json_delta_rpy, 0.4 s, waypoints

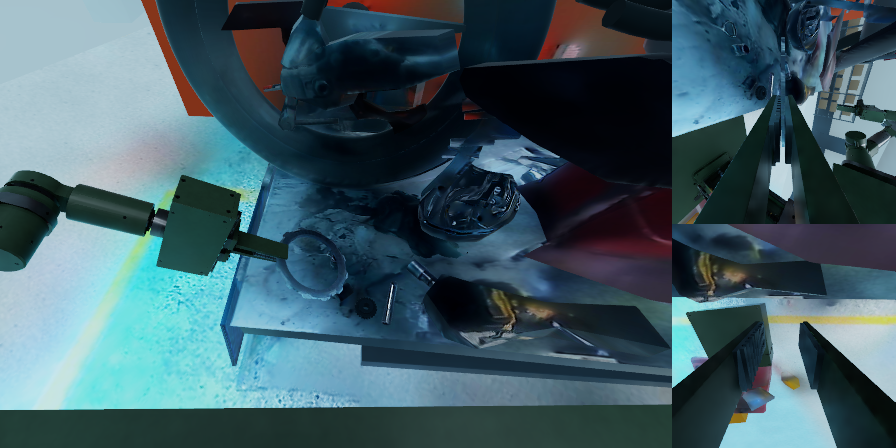R 263 -410 223, 0 0 -100, -10 -99 0, 31. L 399 81 157, 3 -87 -49, 1 -49 87, 3. Base. Head 0 52. Camera 141 -2 556, 61 -1 -79, -1 -100 0

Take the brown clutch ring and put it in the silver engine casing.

{"right": {"position": {"x": 0.2, "y": 0.2, "z": -0.2}, "grip": 0.35}, "left": {"position": {"x": 81.9, "y": -109.5, "z": -16.8}, "rotation": {"roll": -2.0, "pitch": 3.1, "yaw": 9.8}, "grip": 0.00}, "base": {"forward": 0.0, "left": 0.0, "turn_left": 0.1}, "head": {"pan": -0.1, "tilt": -0.1}}
